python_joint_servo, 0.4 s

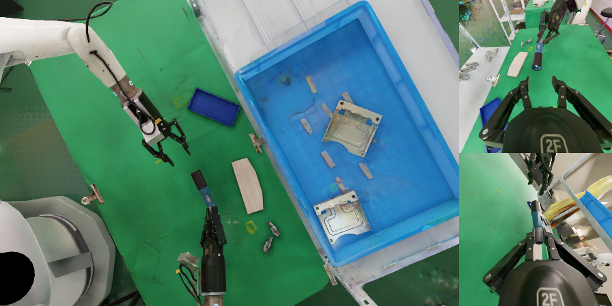R joints 52 -49 -21 33 -51 -86 -82, 407 -105 117, 36 90 -26, 62 -3 78, 20. L joints -84 32 76 -71 40 59 13, 385 84 138, 17 -82 -55, -98 -15 -9, 56. Camera 500 -25 1256, 3 5 -100, 91 -41 0
right.servo_j([0.912, -0.860, -0.359, 0.574, -0.897, -1.505, -1.440])
right.gripper.move(0.020)
left.servo_j([-1.472, 0.552, 1.332, -1.239, 0.693, 1.036, 0.233])
left.gripper.move(0.056)

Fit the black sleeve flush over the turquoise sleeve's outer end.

right.servo_j([0.881, -0.852, -0.382, 0.643, -0.893, -1.408, -1.200])
right.gripper.move(0.000)
left.servo_j([-1.554, 0.453, 1.364, -1.308, 0.756, 1.058, 0.130])
